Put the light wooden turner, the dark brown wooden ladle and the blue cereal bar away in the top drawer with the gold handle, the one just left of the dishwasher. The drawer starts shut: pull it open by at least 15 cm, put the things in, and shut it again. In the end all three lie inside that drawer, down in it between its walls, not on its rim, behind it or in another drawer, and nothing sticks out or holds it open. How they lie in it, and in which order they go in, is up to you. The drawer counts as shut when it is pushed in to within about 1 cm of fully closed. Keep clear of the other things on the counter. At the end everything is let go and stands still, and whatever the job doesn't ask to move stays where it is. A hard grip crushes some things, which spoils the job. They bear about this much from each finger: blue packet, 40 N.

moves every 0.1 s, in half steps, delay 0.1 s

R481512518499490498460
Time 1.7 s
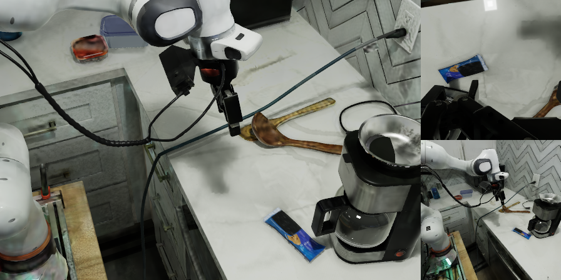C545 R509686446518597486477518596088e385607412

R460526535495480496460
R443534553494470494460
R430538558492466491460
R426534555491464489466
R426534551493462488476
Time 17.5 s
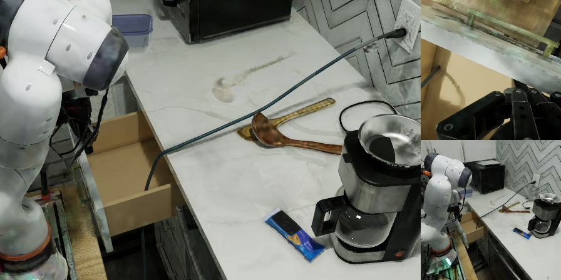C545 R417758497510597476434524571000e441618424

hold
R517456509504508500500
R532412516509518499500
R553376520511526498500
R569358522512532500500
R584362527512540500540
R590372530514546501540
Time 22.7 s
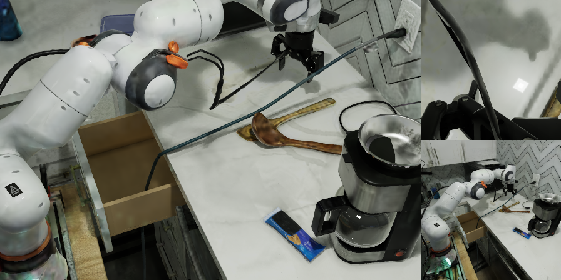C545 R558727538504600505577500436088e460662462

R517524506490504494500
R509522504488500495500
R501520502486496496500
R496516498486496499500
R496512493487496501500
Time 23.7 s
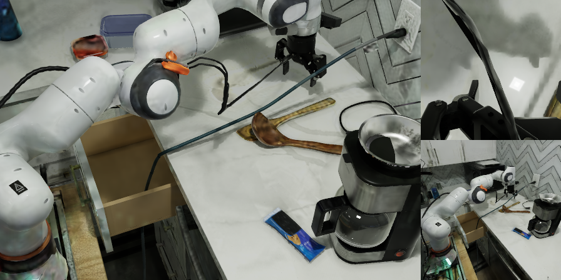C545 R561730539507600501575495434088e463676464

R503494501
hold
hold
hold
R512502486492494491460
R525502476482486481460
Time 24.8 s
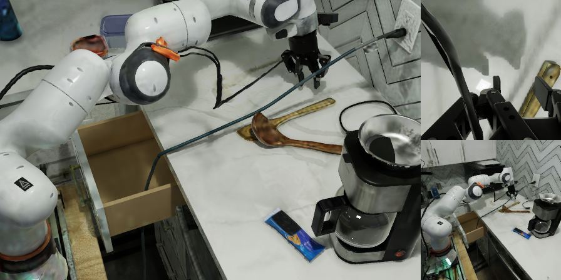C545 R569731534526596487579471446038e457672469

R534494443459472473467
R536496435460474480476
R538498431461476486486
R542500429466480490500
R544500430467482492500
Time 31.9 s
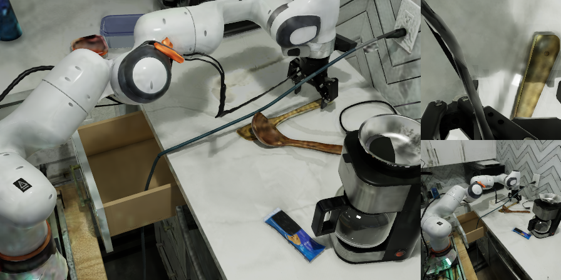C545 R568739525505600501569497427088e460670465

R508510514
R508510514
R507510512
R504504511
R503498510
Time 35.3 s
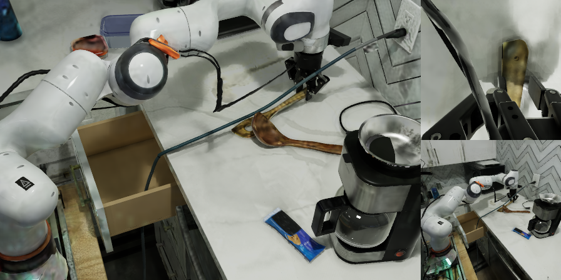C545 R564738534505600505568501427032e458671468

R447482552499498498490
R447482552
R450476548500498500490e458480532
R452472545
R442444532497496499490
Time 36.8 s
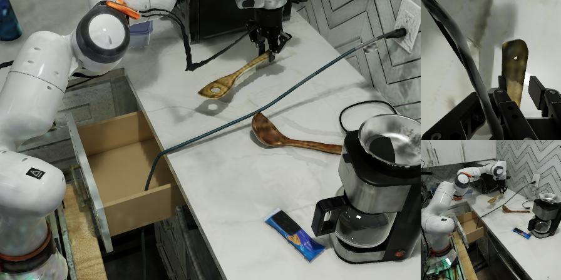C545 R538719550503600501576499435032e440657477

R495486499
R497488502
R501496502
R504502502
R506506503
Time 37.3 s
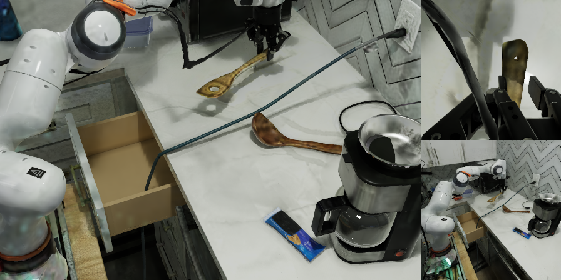C545 R537716549503600501577498436031e439655477

R505506504
R505504504
R504500502
R505500501
R504500500
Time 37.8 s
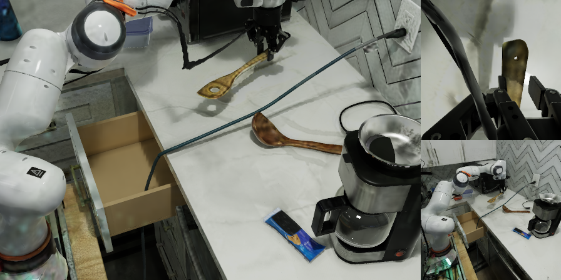C545 R537717549503600501577498436031e439655477

R504500500
R504500500
hold
hold
hold
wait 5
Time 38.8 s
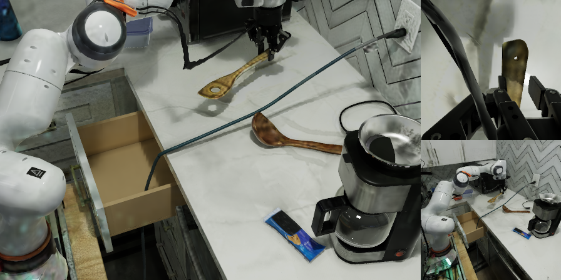C545 R538717549504600502577498436031e439655477

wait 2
R499502498501500502490e503502498
R496498498502500503490e500492496
R492492495509496507490e497478490
R486484492515494510490e491460485
R475474489522488513490e481438476
R456470489527484519490e471416466
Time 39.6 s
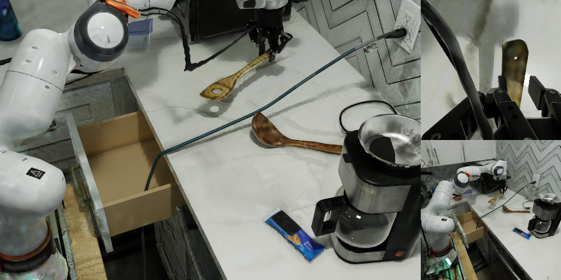C545 R538717549502600504578501437031e440654476

R431470490532480523490e460396456
R404472492536474525490e451382445
R372478497536468525490e440372433
R339482500538460524490e432364420
R304486502538454524490e425360405
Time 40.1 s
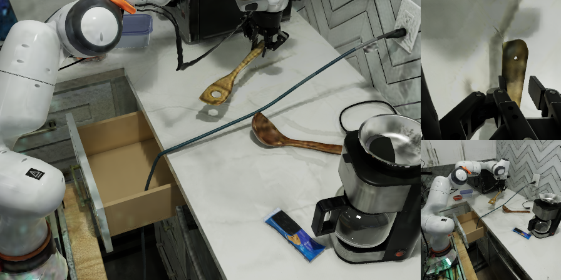C545 R530712549491597521585519450031e436642469

R271488501538448521490e419360390
R239486494536442518490e413362373
R291492484526456512490e429394396
R275492473526452508490e427400385
R259494462525446504490e425408373
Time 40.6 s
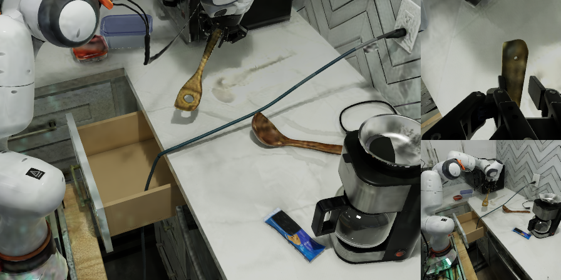C545 R499708555473590535592534483031e426624456

R227498448528436500490e420410352
R283502447520452498490e435430378
R280502431519450493490e433438368
R279506413519446489490e431446360
R262514397521438485490e427452346
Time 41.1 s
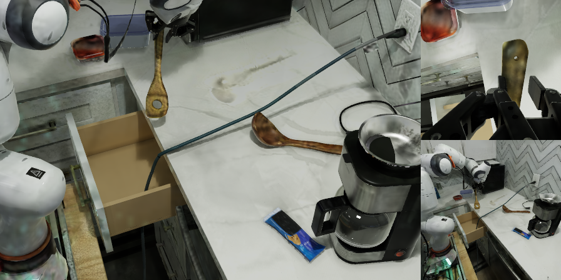C545 R461705554462585537592533520031e416612439

R316518409516454488490e443466376
R325524397514454485490e442474371
R338532387514452480490e444482370
R338542375515448477490e444490366
R347548372514450476490e444496366
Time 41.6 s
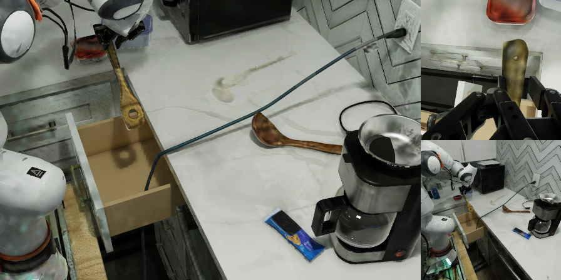C545 R429705543459585533583520552031e406607421

R372550374514454476490e450502372
R399548385510462478490e458506386
R426544399508470482490e466510404
R450538420506480487490e478508427
R468532442503488494490e488508449
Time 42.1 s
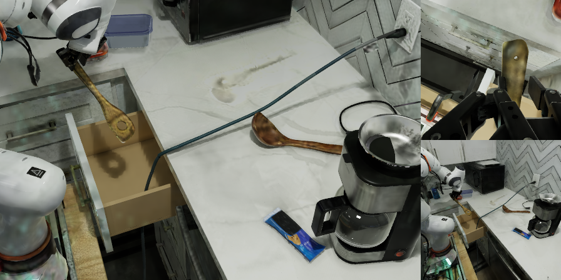C545 R410709529464588530569505572031e398606405

R479528457501492497490
R484526465
R484526470
R484526470
R484526470
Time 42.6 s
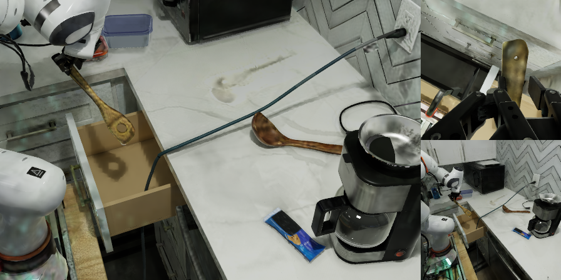C545 R409710526465589530567502574031e397607401

R486522473
R489512481
R496504489
R500498496
hold
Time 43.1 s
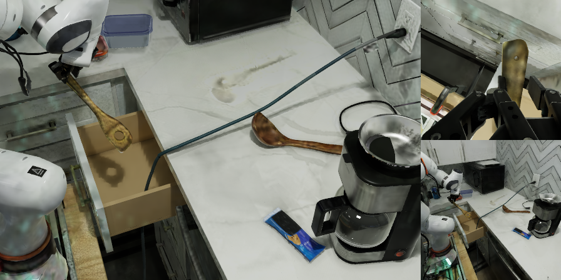C545 R407713522464589529566503575031e397607399

hold
hold
hold
hold
hold
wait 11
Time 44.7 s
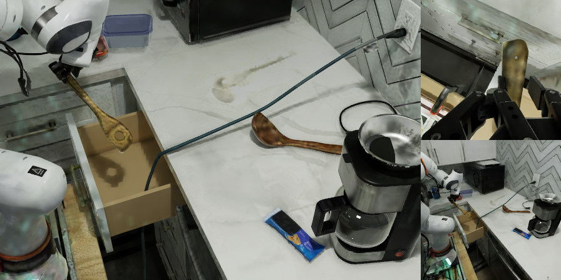C545 R407713522464589529566502575031e397607399

hold
hold
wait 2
R509528495499496498490
R520556491498490497490
R530582484498486497490
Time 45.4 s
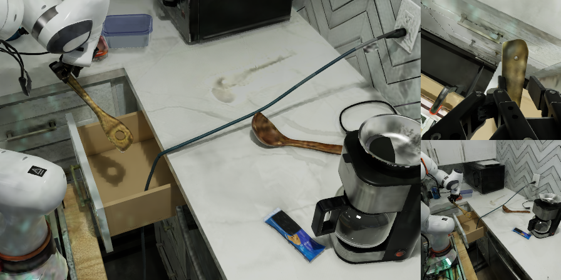C545 R407714522464589528565502576031e398607400

R530574487498488497490
R531580486498488497490
R532580488500486496490
R534588487500484496490
R526572489501488497490
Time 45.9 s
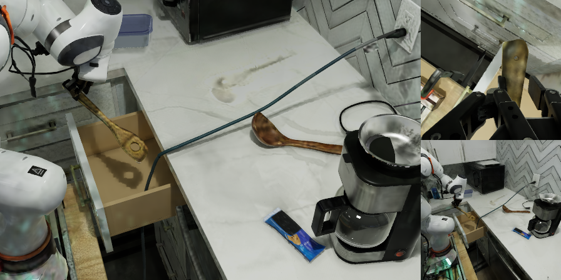C545 R413727520464590522557503582031e401606410

R528576488500488496490
R528578488500486496490
R532584488500484493490
R525568492501488495490
R528572493500486493490
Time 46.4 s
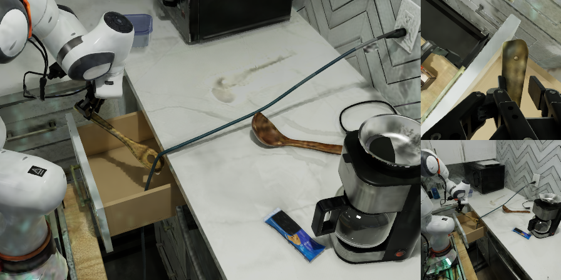C545 R418742516465592516548503587031e405607421

R532574491499482491490
R538582489498478489490
R533568492498484489490
R534574491496482486490
R536578490497478483490
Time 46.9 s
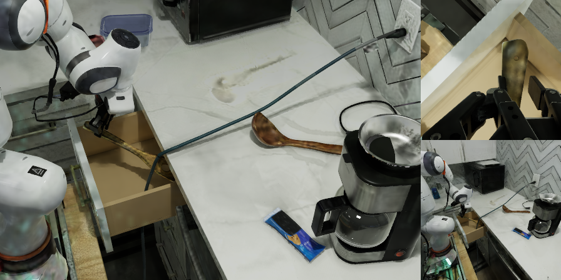C545 R424755513469594511538502592031e409609433

R540586488496474481490
R538594489494470478490
R537600492494468474490
R528584497495472475490
R527586498494472474490
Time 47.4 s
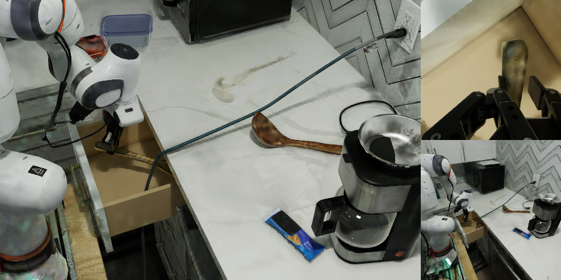C545 R430770511480598503522502598031e412614446

R530586499492470475490
R523564500495480480490
R520554502494486482490
R518544503495488484490
R515528502498494489490
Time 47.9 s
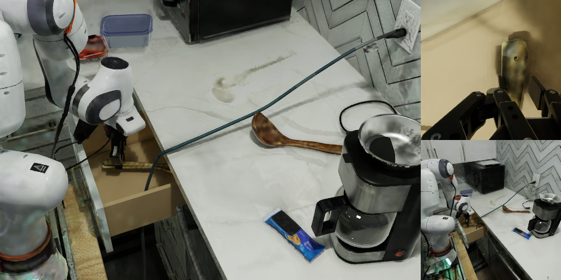C545 R433784510492600495505505600031e412621459

R511514503500498493490
R508504502501502495516
R506496503502502496516
R504494502502504496516
R503494501502504496509
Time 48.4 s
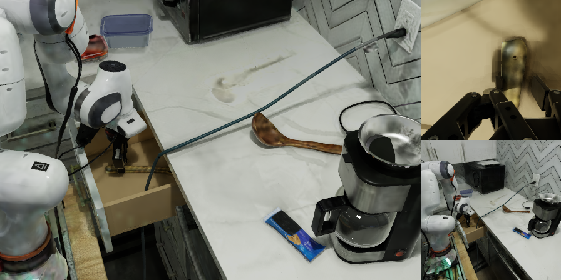C545 R435787510496600494501506600043e411624463

R502496499
R500496496
R499498494
R498498492
R499498494
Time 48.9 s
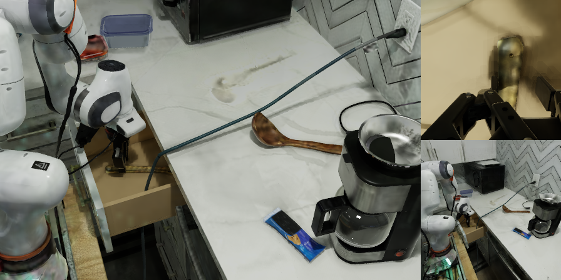C545 R435787511497600495503505600048e411624463

R498496497
R499496498
R496450498502500499500
R494406497504500495500
R486364496505500497524
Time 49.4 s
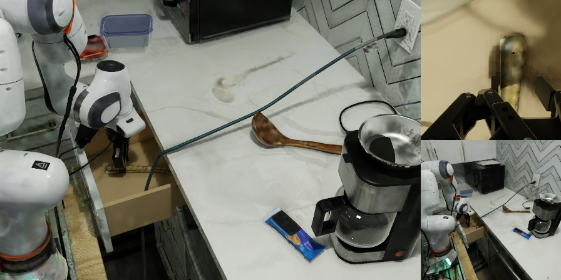C545 R436785510499600495503505600048e410622460

R476338491504500500524
R473326486504502502520
R476324479503502505511
R480326477503502505500
R482330478
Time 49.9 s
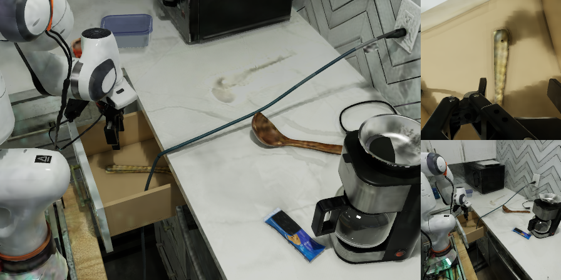C545 R434759512502600498503502600072e408610436

R492332479502498503500
R502334480502494503500
R523338480501486502500
R540338481500480500500
R564346478500468500500
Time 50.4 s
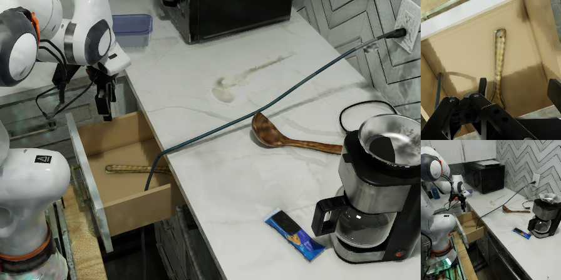C545 R434730510500600501500499600072e410607408

R578352479497458499500
R591362476497452499500
R598366477496448500500
R601370478496446500500
R602370479496446500500
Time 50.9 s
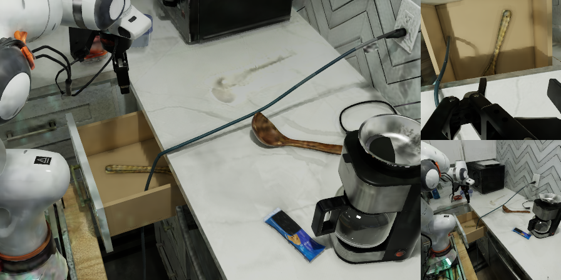C545 R447705506501600502476498597072e411609393

R602370479496446500500
R600368480496444500500
R569404487496458500500
R539438495494474501500
R514470501493484500500
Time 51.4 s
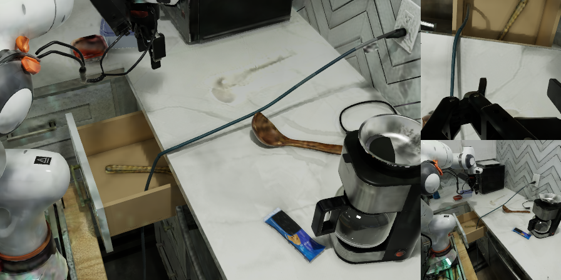C545 R464685502500600503450497587072e413610391

R503484505493488500500
R501488506493490500500
R503488505494492501500
R505488504496494500500
R505492504
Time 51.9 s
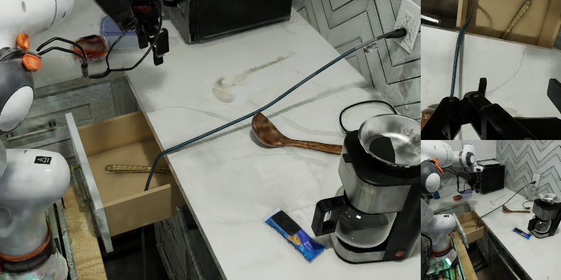C545 R465683502500600501446499584072e413610392

R500496504
R497498502
R494500501
R494500501
R495500499
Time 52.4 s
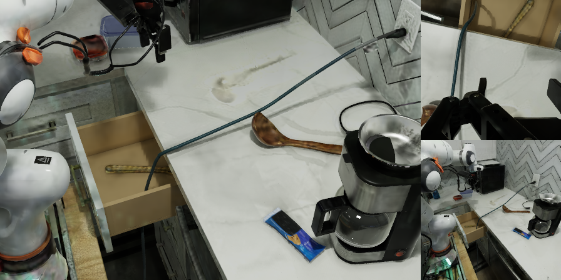C545 R466682502501600500445501583072e413609394

hold
hold
hold
R527510491500484500500
R555520486500468500500
R555520486500472500500
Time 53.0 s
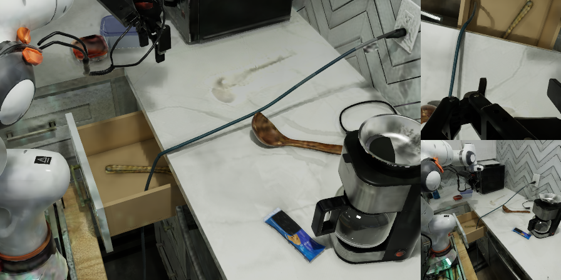C545 R466682502500600500441500581072e414609394

R573526487502466499500
R585530494502460496500
R572526499501466495500
R579528500501464495500
R586530500500458493500
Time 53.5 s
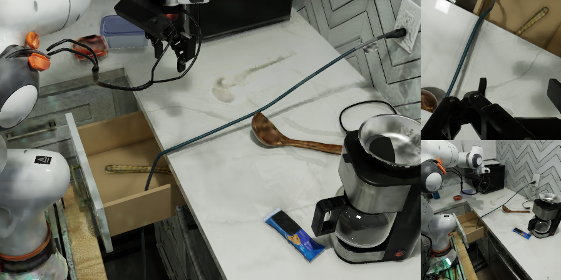C545 R477686498497600500425498566072e416609395

R574524503500466493500
R582528500500462493500
R588530499500456493500
R574524503500464493500
R582528500500462493500
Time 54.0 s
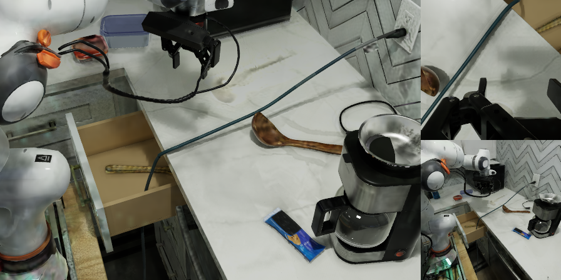C545 R489691495497600500411497546072e418609400

R586530500500458493500
R572524504501466495500
R579528500500464496500
R586528500501458495500
R574524503501466495500
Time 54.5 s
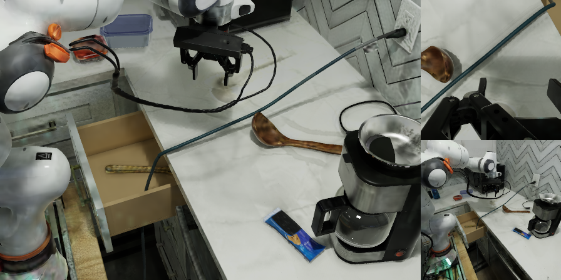C545 R500695493498600500403498524072e420609406

R582526500499464494500
R588530499499458494500
R576524499499466494500
R589526494497464490500
R595528492496458489500
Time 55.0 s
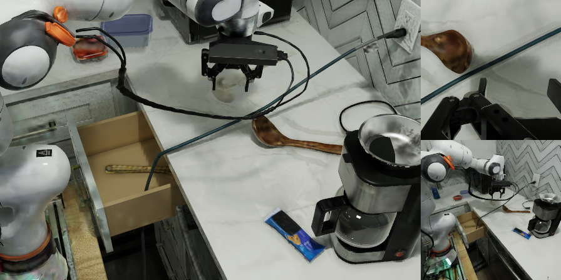C545 R511700491495600502400495499072e420609419

R584524492496466489500
R595530483492464486500
R603534478493460488500
R588528480494468490500
R594532474493466492500
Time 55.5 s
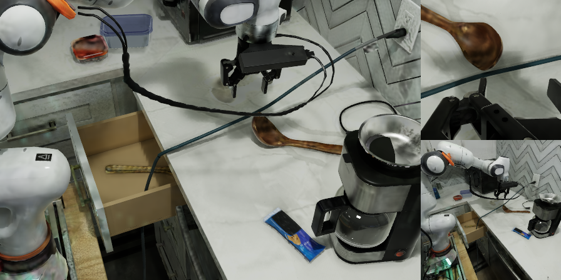C545 R523704491497600503403498474072e419613439

R595532476494460494500
R579524481495468496500
R583526476495466496500
R589528478496460498500
R575520481496468498500
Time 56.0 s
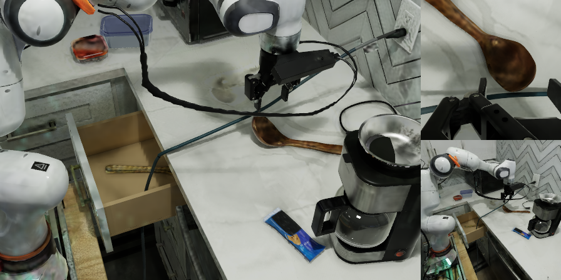C545 R536709488499600501412500452072e425619449

R583524479497466499500
R589526478497460499500
R576518483499468498500
R585522478498466497500
R592524478498460497500
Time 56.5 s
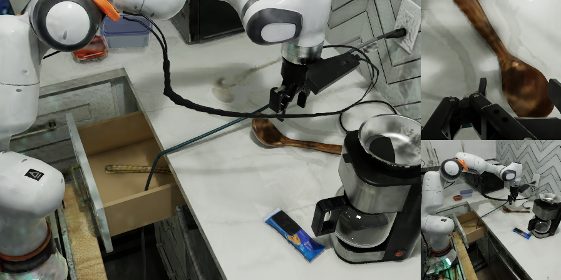C545 R548714485499600501426500432072e435626454

R576518483499468498500
R584522481499466498500
R592524478499460498500
R578516482499468498500
R581518480499468498500
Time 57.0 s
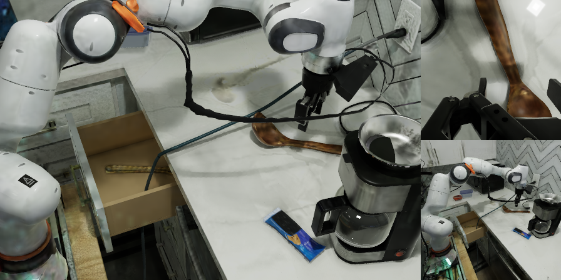C545 R560719483499600501445500416072e445634455

R580518483499468498500
R579516484498468497500
R564510486498478497500
R557508487500482496500
R550504491501484497500
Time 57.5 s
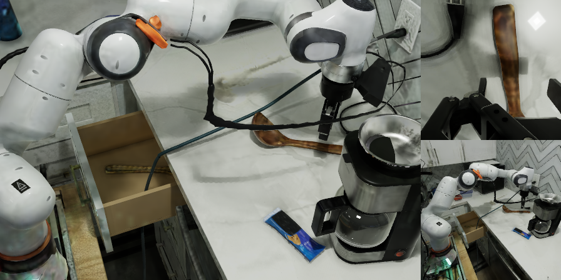C545 R570723481498600500463499407072e455643454

R548502490501484497500
R546502487501486497500
R543502486501488497500e538530470
R540500488501490497500e537528469
R539498484498492497500
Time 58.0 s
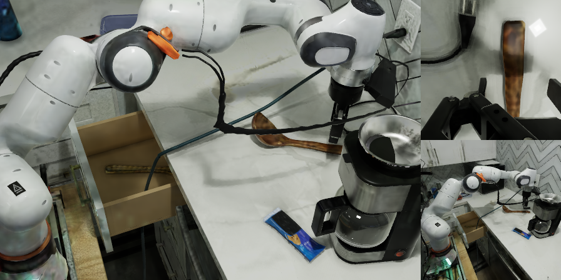C545 R575725481498600501473500404072e460648452

R540496481498492497500
R534496482495494496500
R528496484495496496500
R523496484495498496500
R519494484
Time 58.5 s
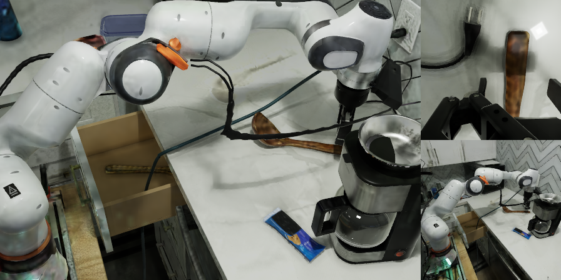C545 R578726480498600502477501403072e464652449

R518492483
R518492483
R514492485
R510496489
R505500497
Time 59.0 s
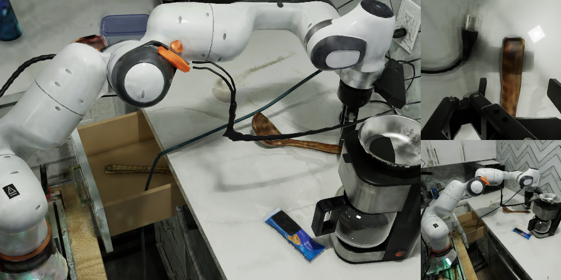C545 R580725479499600500478500402072e465652448

hold
R498502504
hold
hold
hold
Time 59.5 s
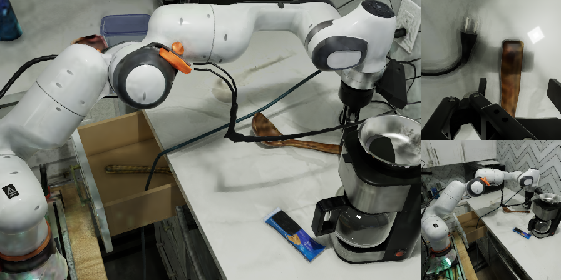C545 R580725478499600500478500402072e465653448

hold
R500528500500500500486
R500558500500496500486
R502574499500494500490
R504578500
R504570500501494497500e506504494
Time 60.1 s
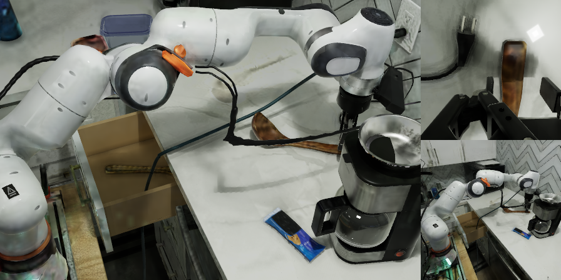C545 R580732478498600499478499403057e466655449

R504544500502494496460e502496492
R504522500505496497460
R503504498505498497460
R502502496503500498460
R500504496502498499466
